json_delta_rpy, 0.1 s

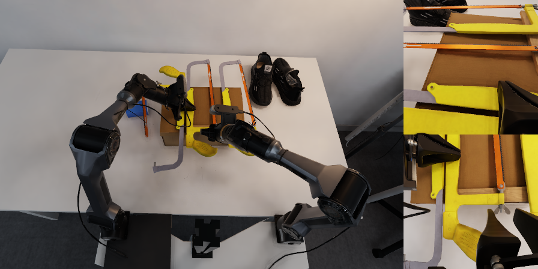R 279 -43 170, 48 21 -85, 4 -98 -22, 32. L 393 47 148, 9 -74 -66, -99 -12 0, 0. Camera -105 16 886, 46 -1 -89, 2 -100 2

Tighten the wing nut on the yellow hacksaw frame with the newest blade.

{"right": {"position": {"x": -0.6, "y": 0.2, "z": 4.0}, "rotation": {"roll": -0.4, "pitch": -0.5, "yaw": -0.1}, "grip": 0.31}, "left": {"position": {"x": 0.0, "y": -0.6, "z": 0.4}}}
